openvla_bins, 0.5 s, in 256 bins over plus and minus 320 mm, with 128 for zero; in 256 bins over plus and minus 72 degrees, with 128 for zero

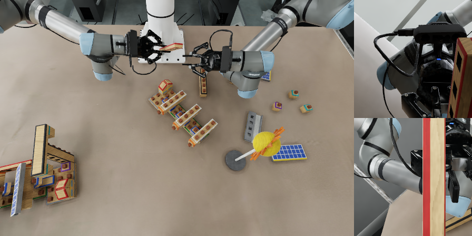R -40 -293 695, 94 -6 33, -4 96 29, 17. L 34 -235 666, -98 -9 17, 4 -96 -28, 29. Camera 697, 5 -43 -90

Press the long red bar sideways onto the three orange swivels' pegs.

128 128 128 128 128 128 0 120 114 118 128 128 128 84
